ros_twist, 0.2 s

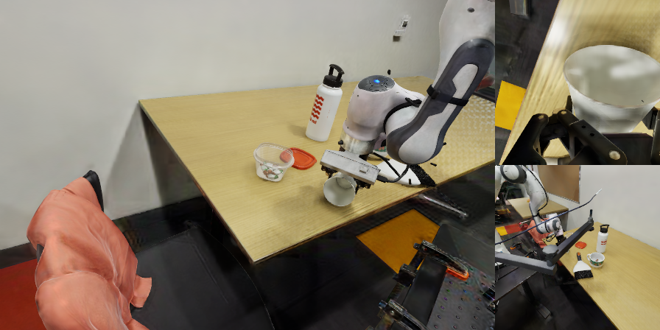R 447 -247 36, 3 -26 -97, 99 17 -2, 76. Camera 254 521 541, 48 -68 -55, -75 -64 14

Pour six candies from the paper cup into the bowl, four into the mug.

twist: {linear: {x: -0.001, y: -0.001, z: 0.003}, angular: {x: 0.00, y: 0.00, z: 0.00}}
gripper: {position: 0.075}
